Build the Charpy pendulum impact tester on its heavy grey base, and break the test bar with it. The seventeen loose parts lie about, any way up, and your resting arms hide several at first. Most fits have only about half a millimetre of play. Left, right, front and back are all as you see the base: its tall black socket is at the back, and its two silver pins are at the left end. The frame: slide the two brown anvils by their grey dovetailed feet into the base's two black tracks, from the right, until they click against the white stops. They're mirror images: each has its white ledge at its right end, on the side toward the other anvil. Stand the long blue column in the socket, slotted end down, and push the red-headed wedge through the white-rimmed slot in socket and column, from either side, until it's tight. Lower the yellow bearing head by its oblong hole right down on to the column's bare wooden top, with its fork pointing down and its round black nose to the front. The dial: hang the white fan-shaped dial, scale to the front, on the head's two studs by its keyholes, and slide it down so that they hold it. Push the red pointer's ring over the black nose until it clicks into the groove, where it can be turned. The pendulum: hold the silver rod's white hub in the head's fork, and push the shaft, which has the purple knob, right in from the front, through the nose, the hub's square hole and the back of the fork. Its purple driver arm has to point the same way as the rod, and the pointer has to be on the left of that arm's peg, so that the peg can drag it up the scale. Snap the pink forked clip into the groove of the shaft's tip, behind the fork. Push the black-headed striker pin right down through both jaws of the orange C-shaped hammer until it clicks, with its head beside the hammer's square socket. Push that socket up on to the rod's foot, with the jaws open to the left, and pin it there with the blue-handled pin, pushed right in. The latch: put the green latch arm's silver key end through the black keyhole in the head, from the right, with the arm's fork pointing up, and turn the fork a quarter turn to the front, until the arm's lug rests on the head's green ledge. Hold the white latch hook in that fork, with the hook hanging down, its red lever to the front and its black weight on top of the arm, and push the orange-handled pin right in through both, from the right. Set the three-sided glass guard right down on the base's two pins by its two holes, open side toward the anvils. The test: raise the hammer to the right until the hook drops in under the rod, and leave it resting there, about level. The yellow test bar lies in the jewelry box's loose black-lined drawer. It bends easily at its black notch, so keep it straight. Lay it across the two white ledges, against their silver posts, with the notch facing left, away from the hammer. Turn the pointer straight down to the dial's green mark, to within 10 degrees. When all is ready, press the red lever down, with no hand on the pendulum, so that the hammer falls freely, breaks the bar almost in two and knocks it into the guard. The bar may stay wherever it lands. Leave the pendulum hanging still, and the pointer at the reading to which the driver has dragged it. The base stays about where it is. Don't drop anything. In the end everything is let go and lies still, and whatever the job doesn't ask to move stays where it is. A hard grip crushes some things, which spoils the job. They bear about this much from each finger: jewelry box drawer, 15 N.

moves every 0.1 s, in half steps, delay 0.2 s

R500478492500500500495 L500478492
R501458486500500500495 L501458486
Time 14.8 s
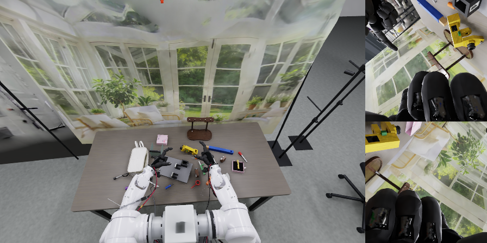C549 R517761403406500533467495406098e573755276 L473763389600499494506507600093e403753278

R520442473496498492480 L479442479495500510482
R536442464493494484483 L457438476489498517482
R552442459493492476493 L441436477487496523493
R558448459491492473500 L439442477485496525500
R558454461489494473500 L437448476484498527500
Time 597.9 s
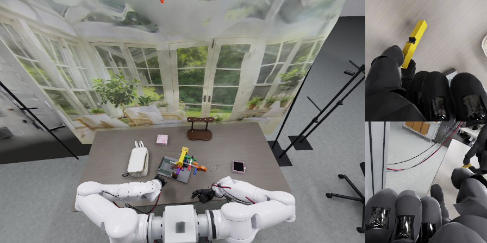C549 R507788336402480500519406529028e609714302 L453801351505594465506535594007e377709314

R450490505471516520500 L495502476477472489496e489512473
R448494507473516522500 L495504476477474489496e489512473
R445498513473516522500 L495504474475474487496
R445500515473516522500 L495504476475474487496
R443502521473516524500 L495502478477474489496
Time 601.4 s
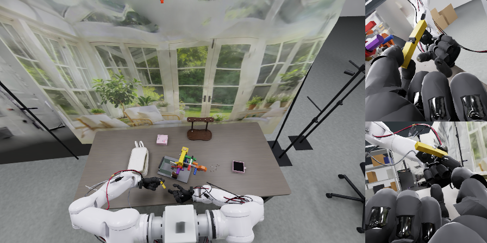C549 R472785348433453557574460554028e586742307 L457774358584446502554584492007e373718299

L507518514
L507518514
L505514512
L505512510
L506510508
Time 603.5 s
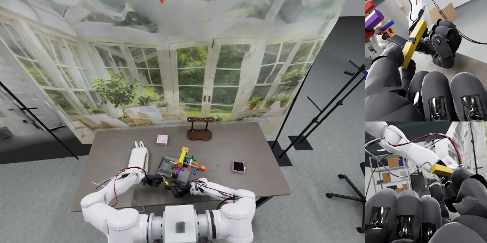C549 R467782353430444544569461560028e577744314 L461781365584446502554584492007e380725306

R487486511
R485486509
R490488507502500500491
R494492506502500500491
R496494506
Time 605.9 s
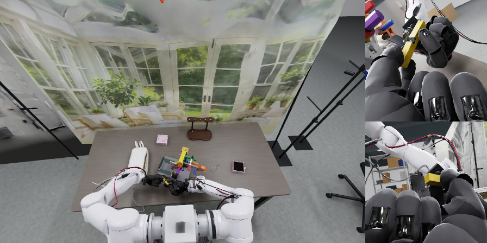C549 R462779356430444544569460560007e575744316 L460781365584446502554584492007e380725306

R502498500494504496496
R502498500494504496496
R500498500494504496496
R500498500494504496496
R500498500494504496496
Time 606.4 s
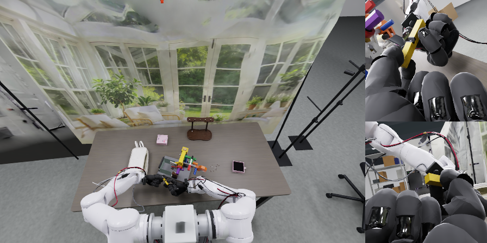C549 R462779356429449548569460560007e578743315 L460781365584446502554584492007e380725306

R500498500492504496496
R500498500492504496496
R500496500494504496496
R500496500494504496496
hold
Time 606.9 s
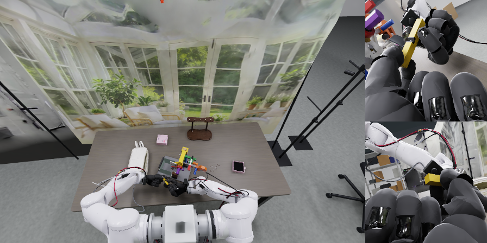C549 R462779356428455553569460560007e580743314 L460781365584446502553584492007e380725306

hold
hold
hold
R500498500
R502500500
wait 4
R502502498
R502504498
hold
hold
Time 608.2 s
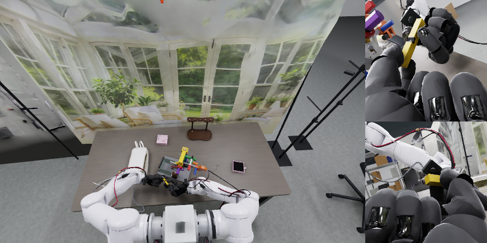C549 R462779356428457555570461560007e581742313 L461781365584446502554584492007e380725307

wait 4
L500500500500500500518
L500500502500500500518
L500500502500500500512
hold
hold
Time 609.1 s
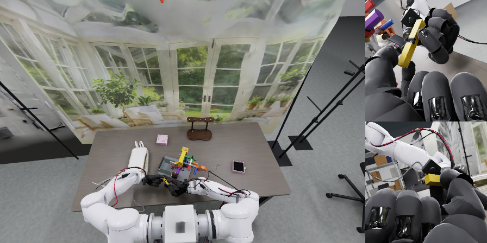C549 R463779356428457555570461560007e581743313 L460782365584446502553584492018e380725307

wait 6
L486508499
L472518498
L476516501
L480514499
L480514499
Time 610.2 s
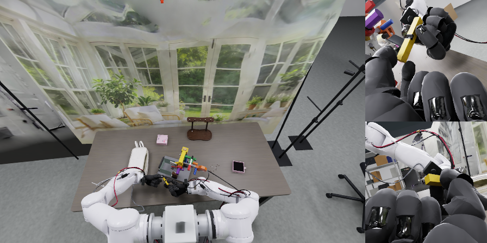C549 R463779356428457555570461560007e581743313 L458783365584446502554584491020e380725307

L478518499
L486512499
L490508499
L488508499
L486510499
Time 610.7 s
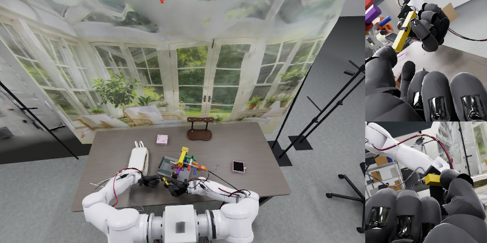C549 R463779356428457555570461560007e581743313 L453786365584446502554584491020e381726307

L486510499
L488510497
L490508497
L494506498
hold
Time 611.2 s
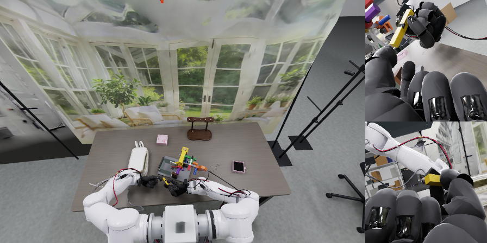C549 R463779356428457555570461560007e581743313 L451787365584446502554584492020e382726307

hold
hold
R522504499509500484496 L506484502511494511540
R544510498518500471496 L514466507523488519540
R556508505522502467496 L514452507529486520534
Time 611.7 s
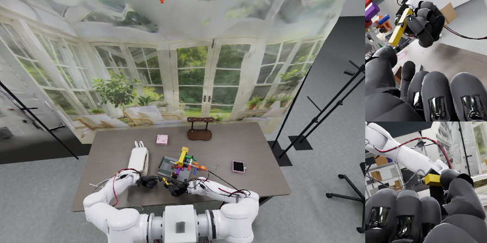C549 R463780355427458555569459560007e582742313 L450788365585448502552585493030e381725306

R552506507522504469496 L518454505529486520517
R545510513522506469496 L518464505529486522508
R541514518520506469496 L518470505529488522500
R539514524520508469496 L518478503529488520500
R536514528520510469496 L518482505529488520500
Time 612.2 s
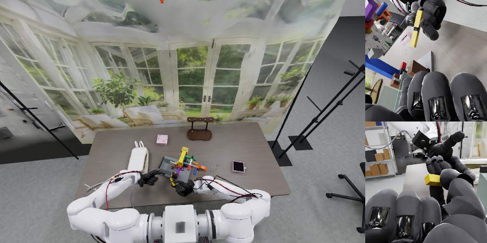C549 R475784356419472551554431549007e593734311 L454780367594466503533592520073e372716297

R534514530520512469496 L518486503529486522500
R534514532520514469496 L518484505529486522500
R532512536520516471496 L518488503527488522500
R530510538518516471496 L518494505527488522500
R528510540516518473496 L518502503527486522500
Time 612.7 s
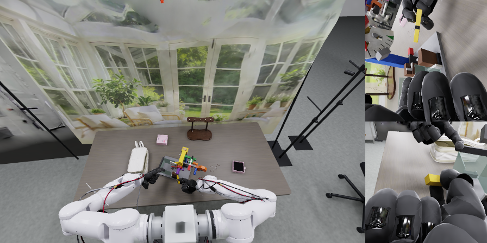C549 R484790363418487556535411530007e597729310 L457777369598484508510588547073e368711292

R526508540518520473496 L520510501527486520500
R520508539515522475496 L522518499527488520500
R512508537513522477496 L522522499527488522500
R506510536513524477496 L514514497513492511500e507512514
R502510534513526477496 L508506494e503500510
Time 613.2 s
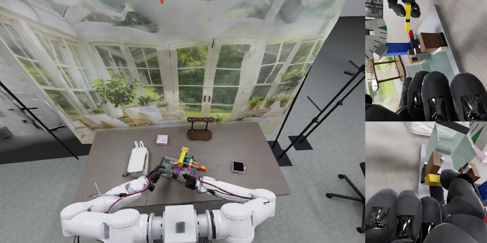C549 R492794373428499570514402512007e596730310 L461779372598501519486572568073e369713292

R488514531511524481496
R479516525509518486496
R475514521507514490496
R485508513504508494496
R483504509
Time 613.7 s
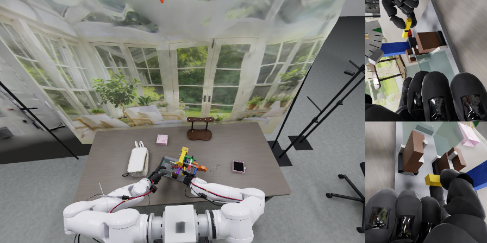C549 R492798381444503583497400501007e587737314 L462781371598503521483570570073e370714293

R485504509
R481502509
R484502507
R484504507
R486504507
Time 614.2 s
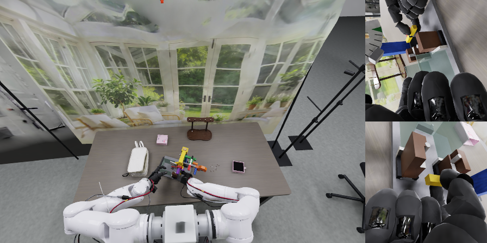C549 R489799383446503584495400500007e581740316 L462781371598503521483570570073e370714293

R488502507
R494500506
R498498504
hold
R498498502
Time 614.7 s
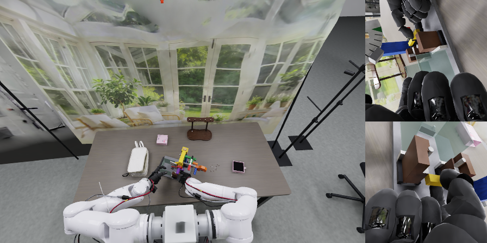C549 R487800384446503584495400500007e579741317 L462781371598503521483570570073e370714293

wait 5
R498500500502502498496
R496500502504504496496
R494500500
R496502500
R498502500
R498500502
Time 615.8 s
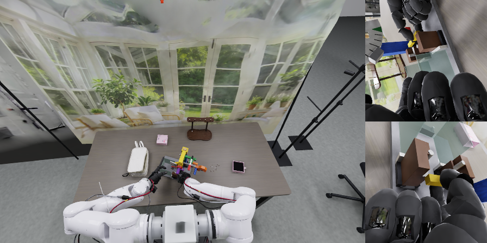C549 R485800384447502585494400498007e577742317 L462781371598503521483570570073e370714293

hold
R498500502
hold
R498500502
R500500500
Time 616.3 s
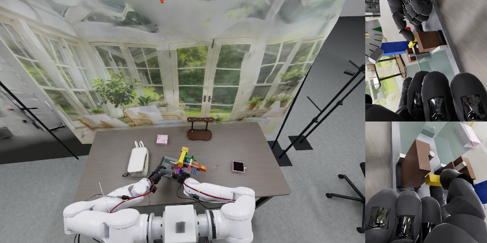C549 R485800384447502585494400498007e577742317 L462781371598503521483570570073e370714293

hold
R502498498
R502498498
R502500500
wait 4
R504500498
R504500498
hold
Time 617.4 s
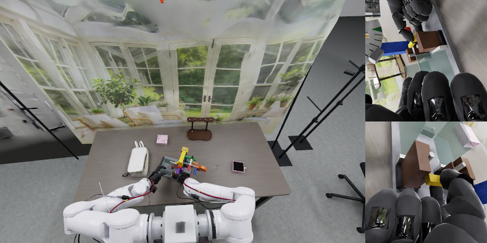C549 R485800384447502585494400498007e577742317 L462781371598503521483570570073e370714293

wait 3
R500500502
R498500502
R496500502
R494500502
R494500502
R494500504
R496500502
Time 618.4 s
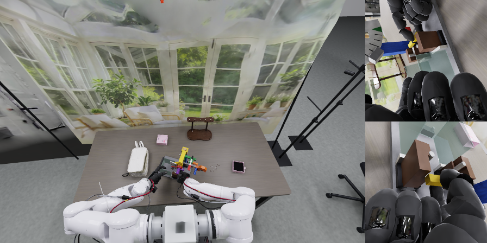C549 R485800384447502585494400498007e577742317 L462781371598503521483570570073e370714293

hold
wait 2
R498498502498498500497
R496498502498496502497
R496498504
R494498504
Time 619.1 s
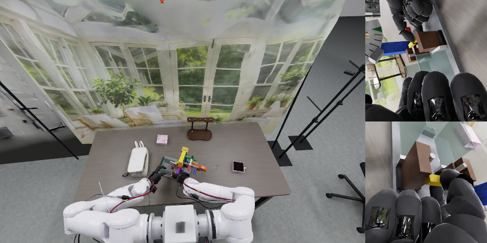C549 R484800384447502585494400499007e576743318 L462781371598503521483570570073e370714293

R494498506
R490498503
R492500504
R492500504
R492500504
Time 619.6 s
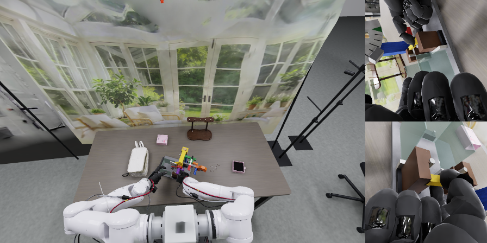C549 R483800385446502584495400499007e575743318 L462781371598503521483570570073e370714293

R492498504
R494498504
R494500504
R494500504
R494498502
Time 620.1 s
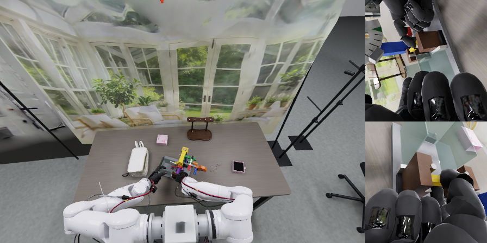C549 R481800386446502584495400499007e574743319 L462781371598503521483570570073e370714293

hold
hold
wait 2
R498500502500498500497
R498500502500496500497
R498500502500494500497
